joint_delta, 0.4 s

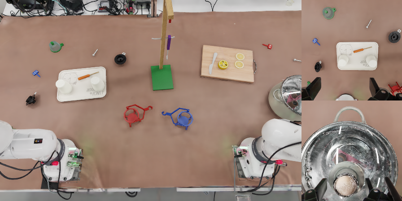R joints -27 -21 -19 -154 -9 135 53, 279 -802 184, 0 0 -100, -100 0 0, 70. L joints 1 1 -6 -85 2 81 -8, 526 511 479, -10 4 -99, 9 -100 -5, 84. Camera -92 24 1045, 36 1 -93, 0 -100 -1

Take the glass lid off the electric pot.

R502509498507505499489501
